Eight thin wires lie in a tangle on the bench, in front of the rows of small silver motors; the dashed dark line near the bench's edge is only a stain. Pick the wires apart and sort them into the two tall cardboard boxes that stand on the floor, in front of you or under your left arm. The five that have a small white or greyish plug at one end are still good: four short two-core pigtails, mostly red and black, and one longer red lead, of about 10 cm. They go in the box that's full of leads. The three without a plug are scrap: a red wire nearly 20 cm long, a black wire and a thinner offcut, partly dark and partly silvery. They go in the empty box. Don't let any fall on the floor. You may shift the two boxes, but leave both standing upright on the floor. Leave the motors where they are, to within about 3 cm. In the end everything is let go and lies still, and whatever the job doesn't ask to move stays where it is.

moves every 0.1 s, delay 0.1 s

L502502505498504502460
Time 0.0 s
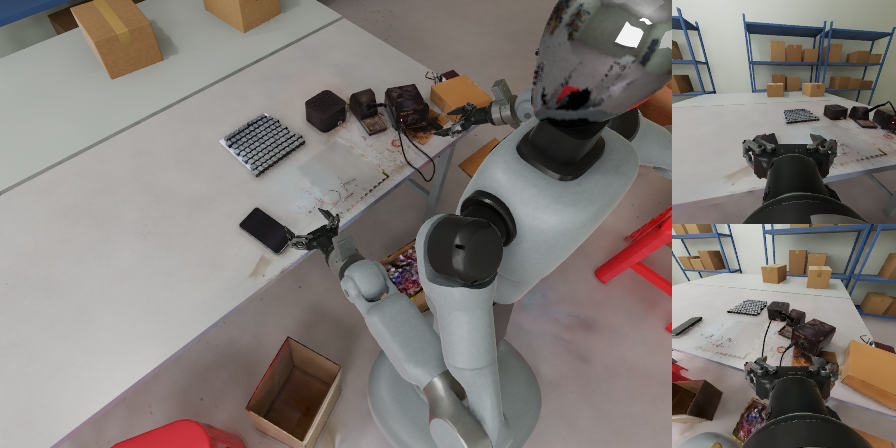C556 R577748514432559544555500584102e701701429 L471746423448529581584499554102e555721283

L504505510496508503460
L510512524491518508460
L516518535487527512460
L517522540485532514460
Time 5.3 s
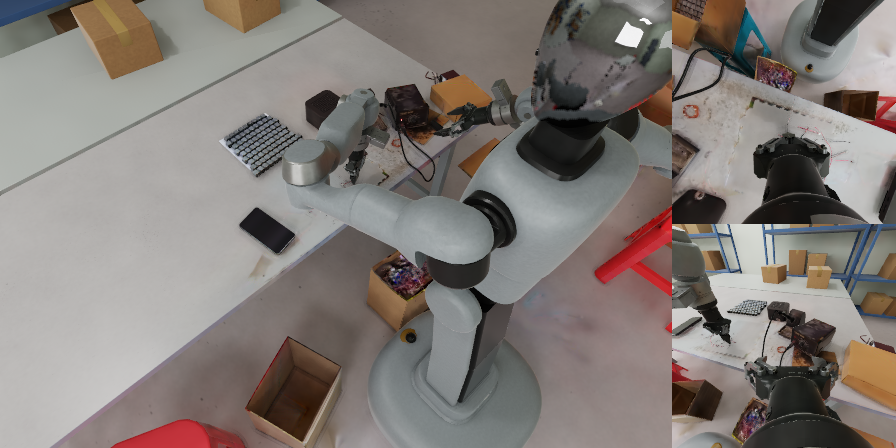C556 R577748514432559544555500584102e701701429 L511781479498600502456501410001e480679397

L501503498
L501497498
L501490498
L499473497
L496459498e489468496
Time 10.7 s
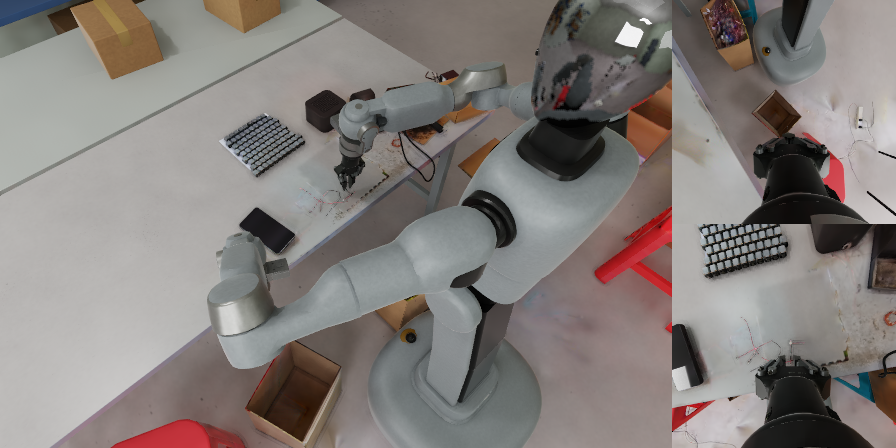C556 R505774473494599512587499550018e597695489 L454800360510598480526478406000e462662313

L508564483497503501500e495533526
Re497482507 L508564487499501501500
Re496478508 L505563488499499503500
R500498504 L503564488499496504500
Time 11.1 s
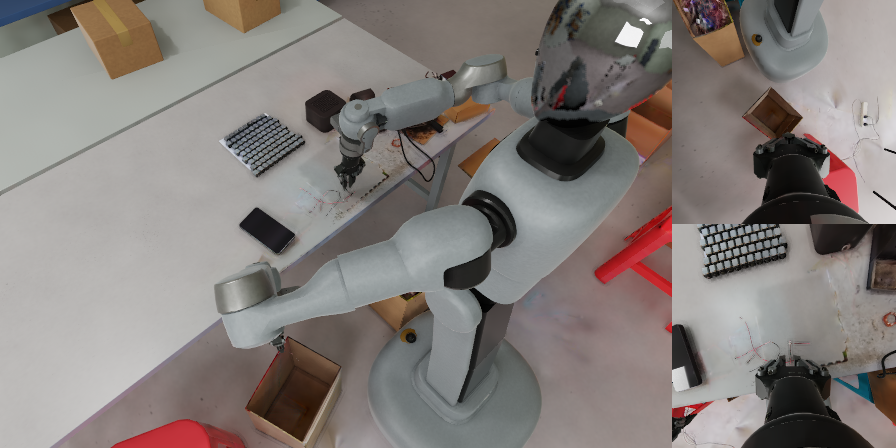C556 R505775473494599512586499550018e596691491 L458826356507597479524478406000e461676325

L502565489499495504500
L499565491500491506500
Re497486504 L497565494501488507500e520553514
Re497486504 L497564492502484508500e527556508
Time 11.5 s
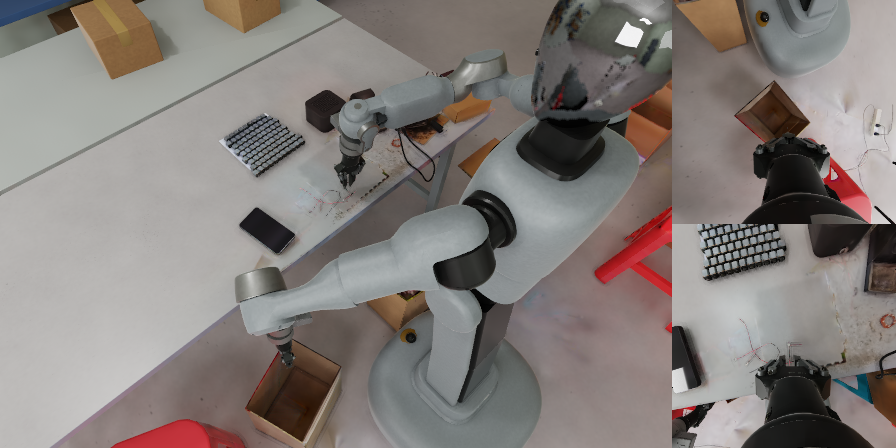C556 R505775472494599511587499550018e596688492 L461853354504598480536480409000e466694334

L497565492503480510500
L500564491504477511500
L502563491506474511500
L503558489510473513500
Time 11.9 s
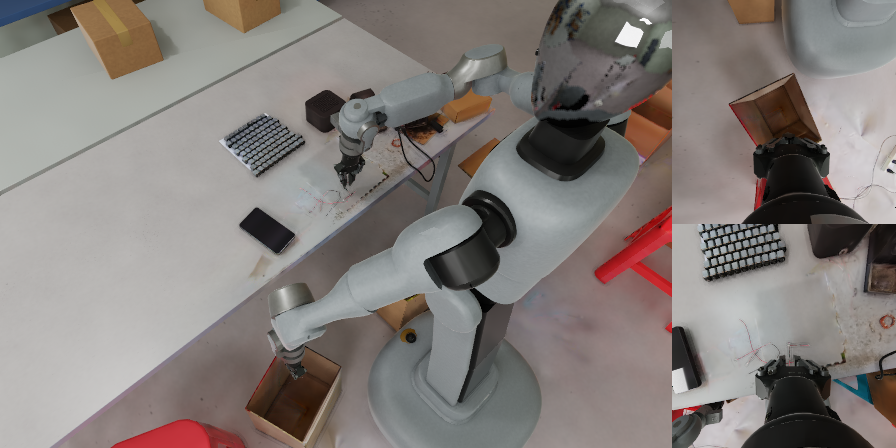C556 R505775473494599512587499550018e595686492 L464880353497599488566494426000e481717337

L502554490513474515500
Re498492502 L503539489512488514500
Re498492502 L500525490510501514500
L493511491506506511500
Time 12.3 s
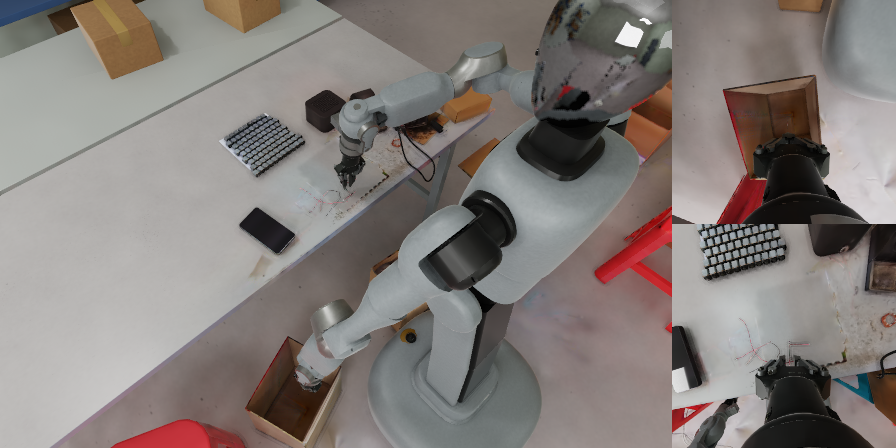C556 R505774473494599512587499550018e595684493 L467897351479598506578521441000e500733337

L497505494503507506500
L495500499501504503517
L496500498500501501517
L499500501500500500513
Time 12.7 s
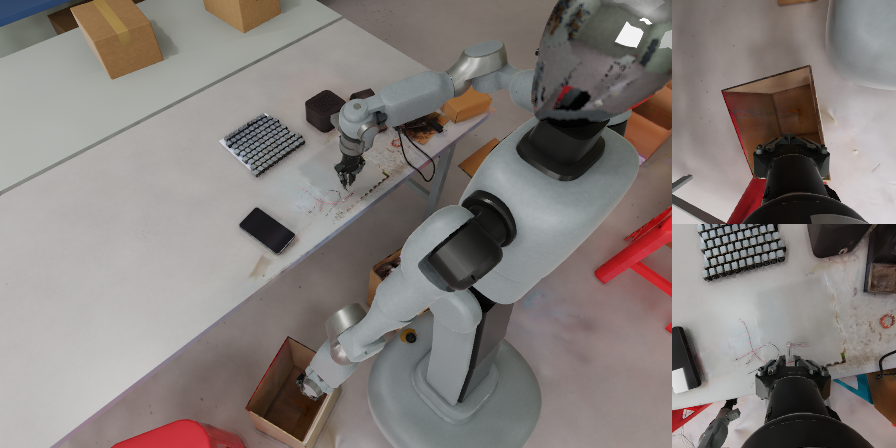C556 R505775473494599512587499550018e595684493 L467898350474596510574526437013e506736337

hold
hold
hold
hold
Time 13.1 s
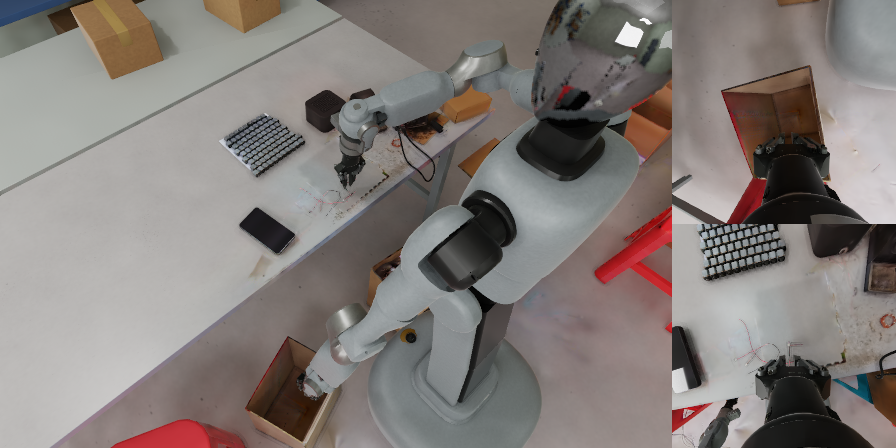C556 R505775473494599512587499550018e595684493 L467899350474596509574526437016e506736337

hold
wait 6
R499500501501496502500
R499500502503491503500
R500499504506482506500
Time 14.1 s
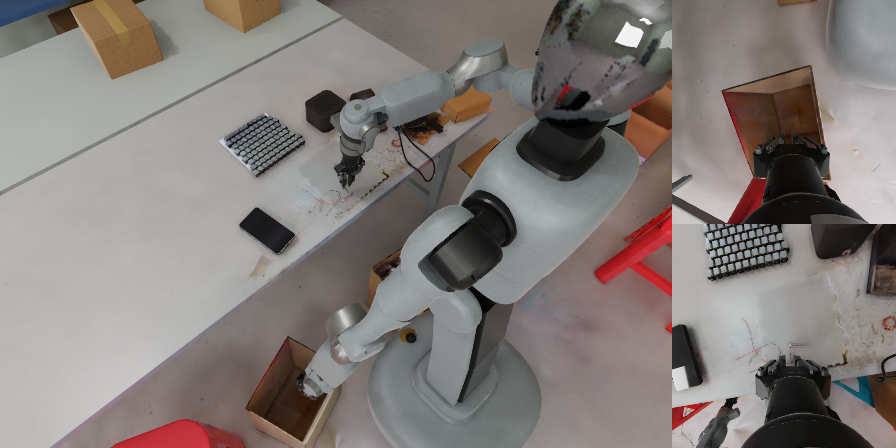C556 R504774473491599513584500555018e597683494 L466898350474596510574526437016e506736337

R498498505508474508500
R501498505507472508500
R501498505505472507500
R503499506504473506500
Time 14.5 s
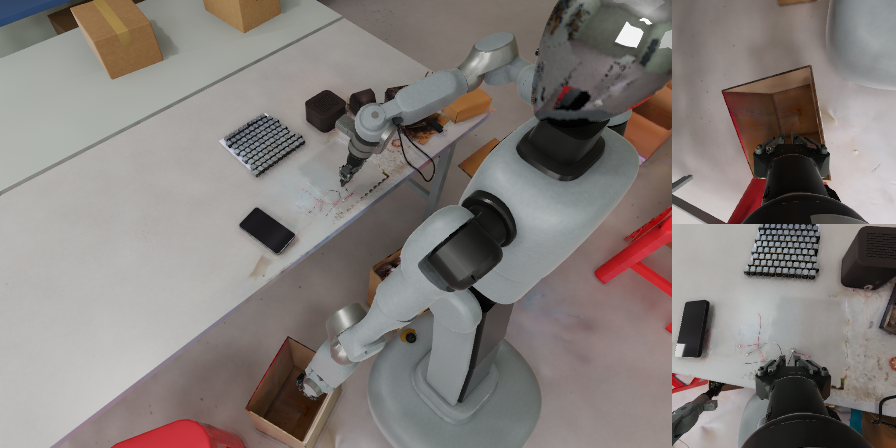C556 R502773475473595516555502583018e604679497 L466898350474596510574526437016e506736337

R503499507503475505500
R504500506502476503500e512475508
R504500507502477502500e506470507
R504500511503477501500
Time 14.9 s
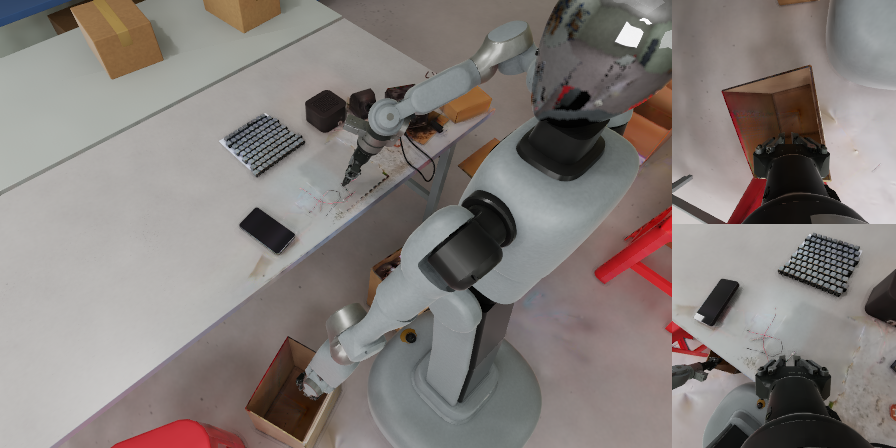C556 R502773476462592506521502598018e610672500 L466898350474596510574526437016e506736337

R505502511503478499500
R505503510503478498500e487464500
R505502510503477497500
R505502511504476494500
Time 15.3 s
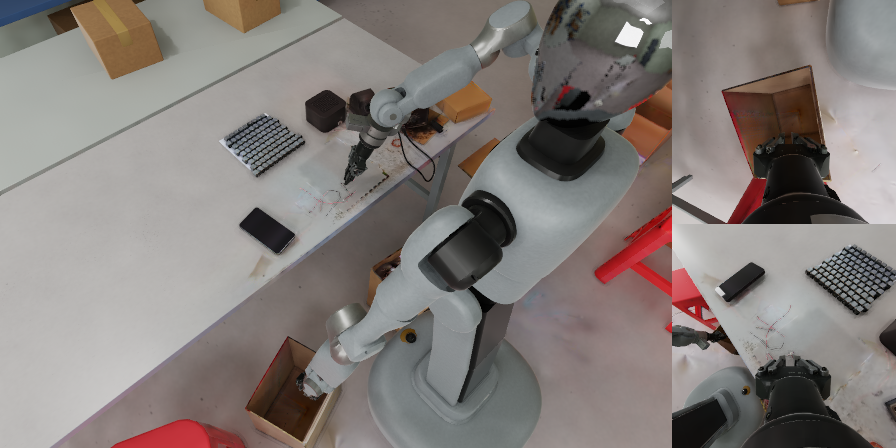C556 R504774477463593495486500599018e606660500 L466898350474596510574526437016e506736337

R505502511504476491500
R503500510505479490500e458464484
R502500511506481490500e454464479
R502500510506487492500
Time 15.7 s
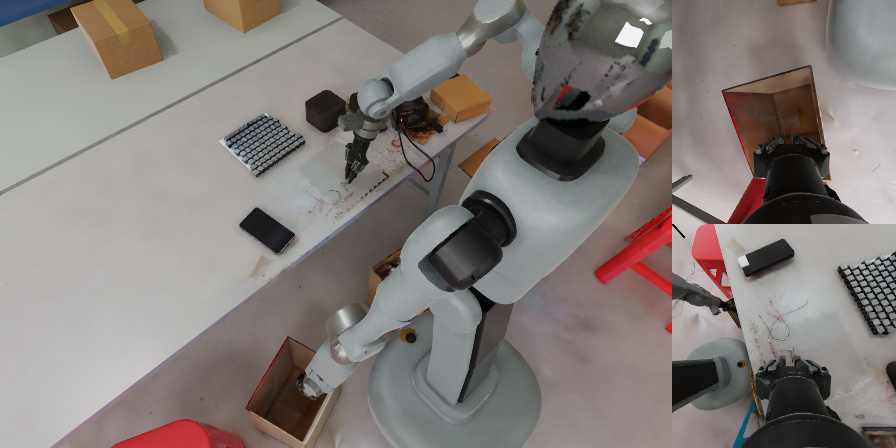C556 R506774478479597489454500589018e594650496 L466898350474596510574526437016e506736337

R501500509504494495500
R502501505502497497500
R500500503e493493495
R500500502e495494497
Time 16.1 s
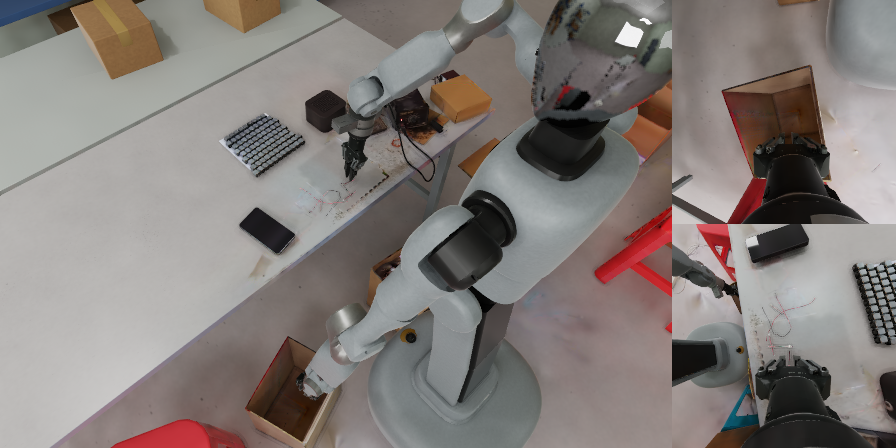C556 R506775480485598491449500586018e587645493 L466898350474596510574526437016e506736337

R500500503
R499500503
R499500502
hold
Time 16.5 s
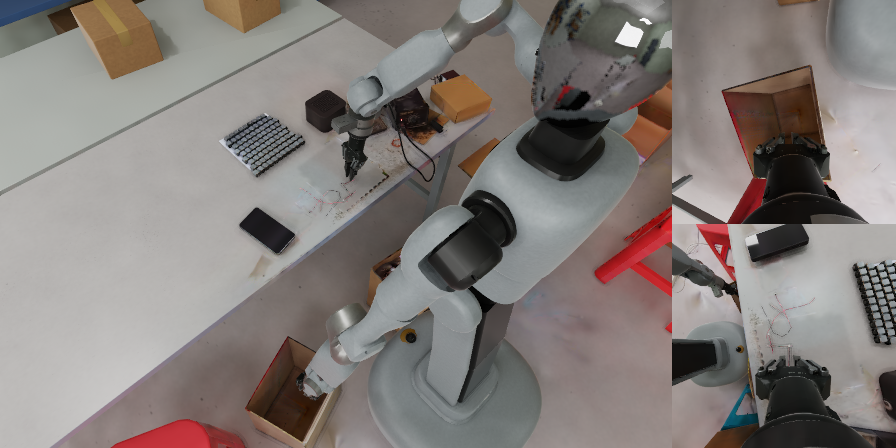C556 R506774480485598492449499586018e586644492 L466898350474596510574526437016e506736337

hold
hold
R500503499
R499506498
R500506497
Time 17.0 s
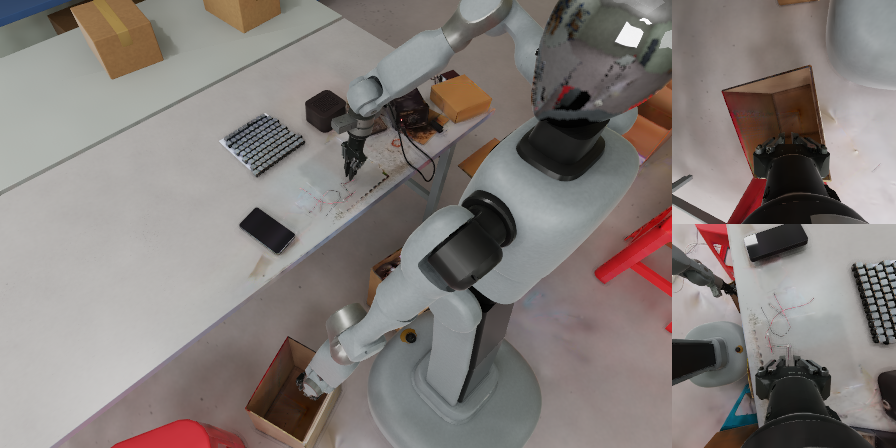C556 R506775480484598492449499586018e585644492 L466898350474596510574526437016e506736337

R500506498e492495495
R500507499e490495494
R501504502
R500503502
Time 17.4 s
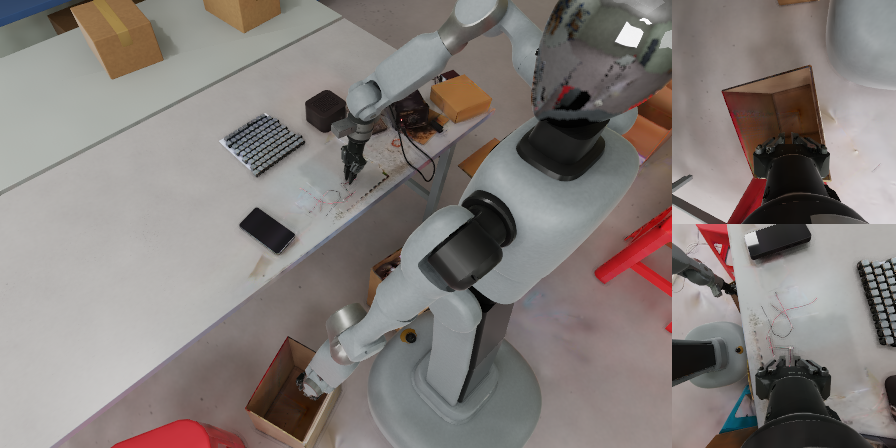C556 R506778479485598492449499586018e583644490 L466898350474596510574526437016e506736337

R499503501
R500505500
R501506500e495498496
R501506500e494498496
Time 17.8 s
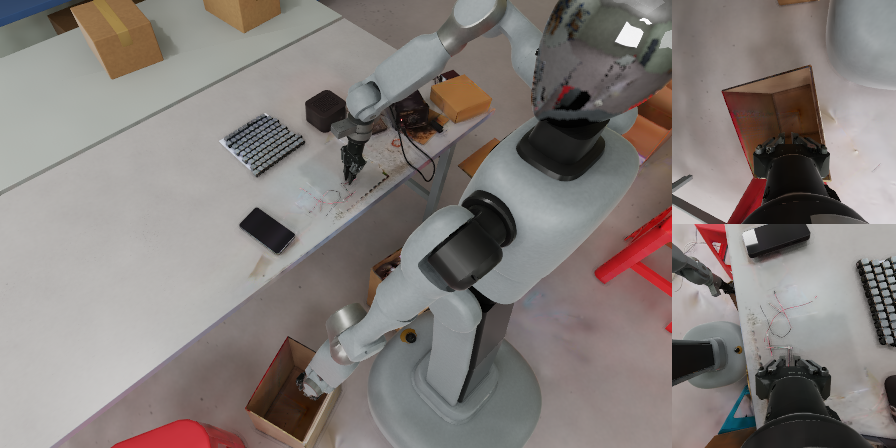C556 R505779480484598491449499586018e582644490 L466898350474596510574526437016e506736337

R501506501
R500500500
R500500500
hold
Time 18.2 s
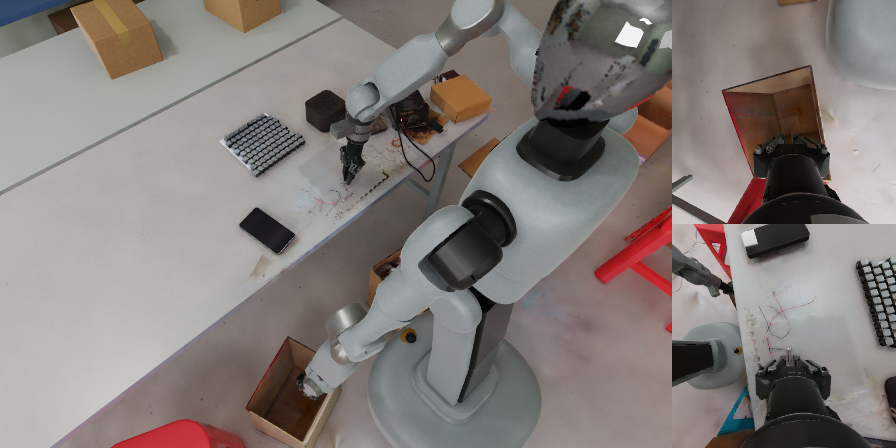C556 R504779480484598492449499586017e581643489 L466898350474596510574526437016e506736337

hold
R502503500
R502505500
R501505499500500500489
R502505499500500500489
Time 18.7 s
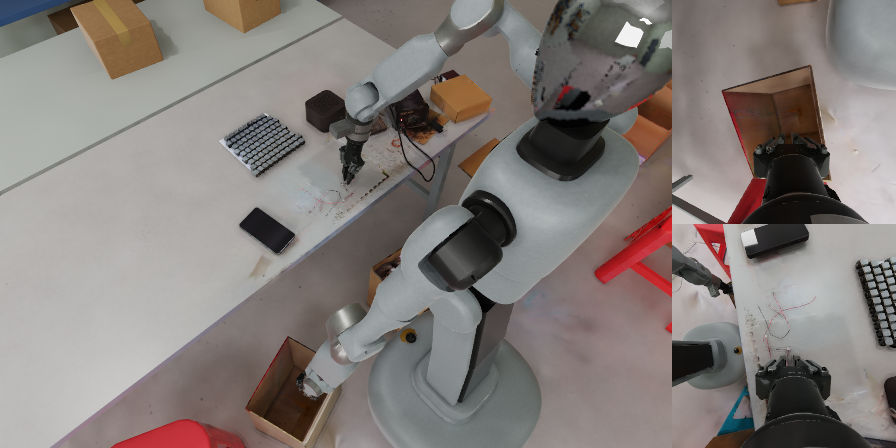C556 R504779480484598492449498586013e581643489 L466898350474596510574526437016e506736337

R503504498499500500493
R503503497
R503503497
R503503497
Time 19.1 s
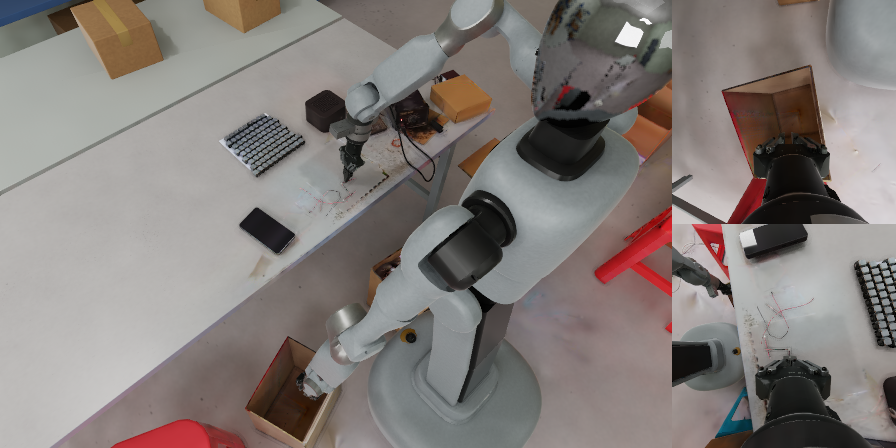C556 R504779481483598492449498586002e581643489 L466898350474596510574526437016e506736337

R503503498
R503497498
R503490498
R509475506
R512461516
R508472515
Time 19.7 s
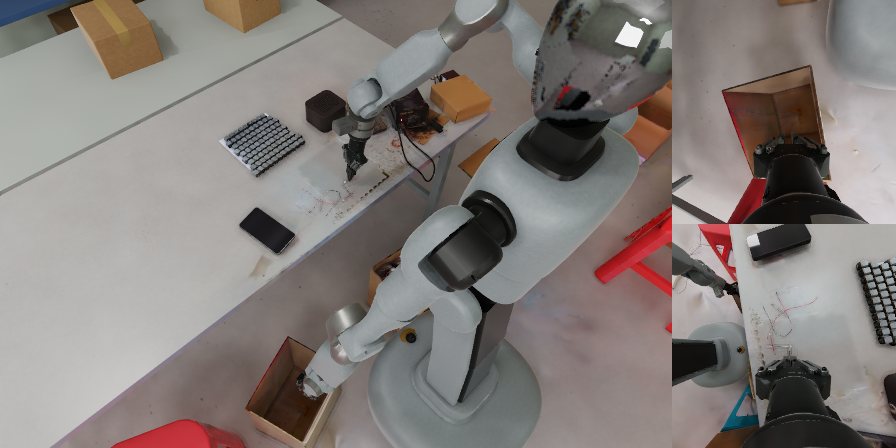C556 R508772482484598491449500586002e584639490 L466898350474596510574526437016e506736337

R502489506
hold
R499498502
R499498503
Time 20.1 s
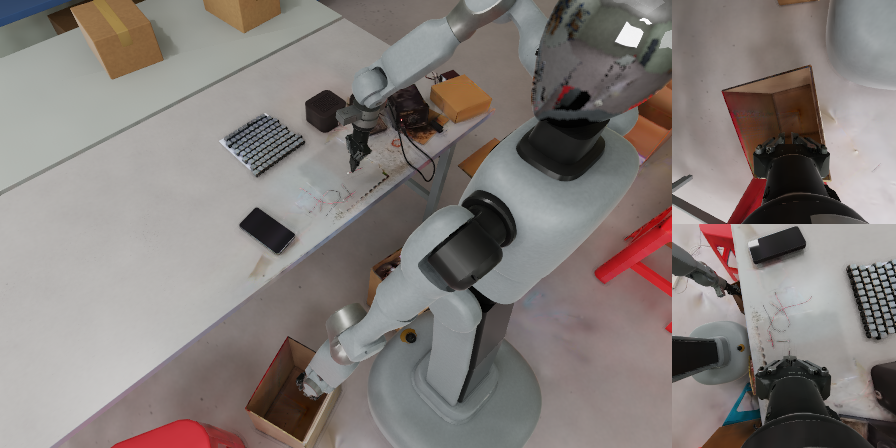C556 R509769483484598491449499586001e587636490 L466898350474596510574526437016e506736337

R499498503
R498498502
R499499502
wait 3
R504498496 L500498501500500499500
R508496492499499500500 L500496501500501498500
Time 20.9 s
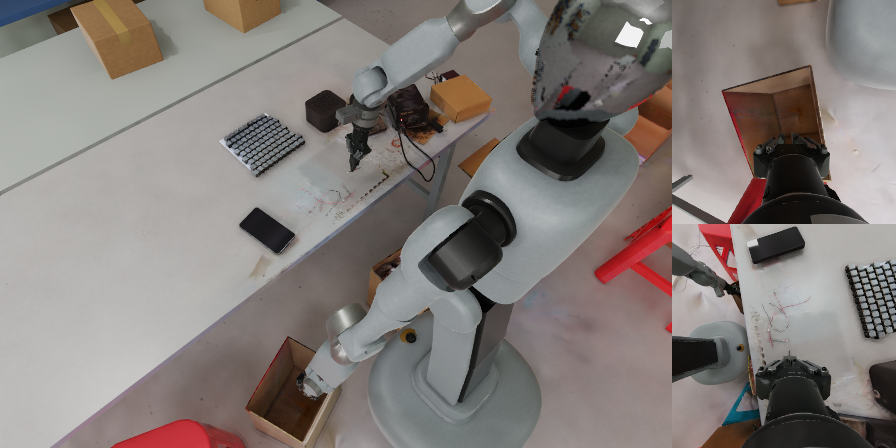C556 R509769483484598492449499586001e589634491 L467898350475596509574525437016e504735336

R522491480496498500500 L500488505501501494500
R533488470494497501500 L504482508501501490500
R544491462493498501500 L506470513500500489500
R550496457493499501500e533484506 L512463516500500488500
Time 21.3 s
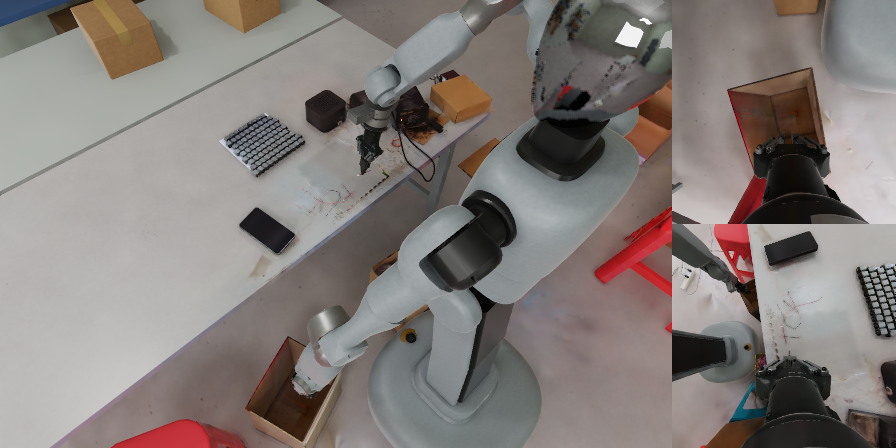C556 R520765474483597485447503585001e597631493 L465891350485598508576517437016e492726331

R552511457493501501500e528495507 L518454522499500487500
R551522460493503501500 L519448522498499488500
R548537465494506500500 L521443528499499490500
R544546469495507500500 L524441527499499490500
